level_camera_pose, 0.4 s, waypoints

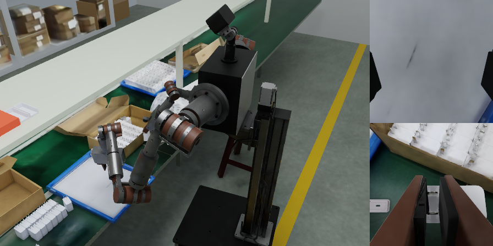R -219 1119 1567, -58 81 6, 11 0 99, 7. L -360 1151 1287, 2 97 26, 100 0 -10, 70. Base. Camera 1286, 0 56 83, 100 0 0
R445780642442581506511500599007 L410788572502597526600500490070 B500500500

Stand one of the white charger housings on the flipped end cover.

R450797627443582506510500599002 L410788572502597526600500490069
